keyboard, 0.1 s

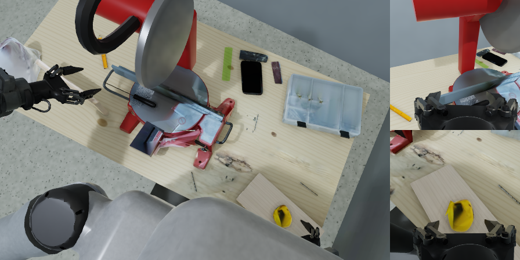R 311 956 -44, -14 85 51, 97 0 25, 89. L -302 714 364, 62 58 53, 66 -3 -75, 89. Camera 1022, 0 96 28, 100 0 0

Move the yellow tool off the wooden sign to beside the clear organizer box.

R> a1 f5 w4
